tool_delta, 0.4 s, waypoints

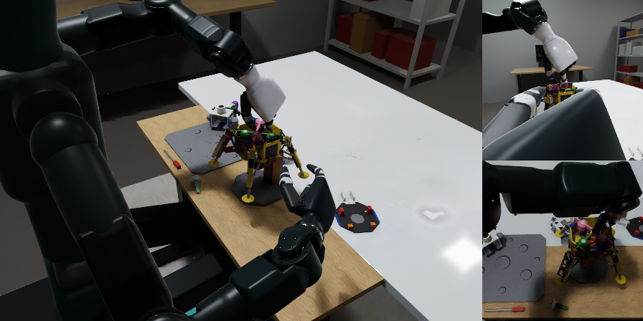R 112 485 646, -22 -16 96, 97 2 23, 42, tips -28 49 215, -21 106 209, -28 67 143, -46 80 131, -69 90 130. L 37 536 877, -10 97 22, 98 14 -17, 4, tips 10 82 216, 3 109 212, 16 74 153, 34 84 140, 58 94 142. Camera 747, 0 58 81, 100 1 0

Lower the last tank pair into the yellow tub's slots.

R500500500500500500507t500500500i500499500m500500500 L501502503500501499496t500500500
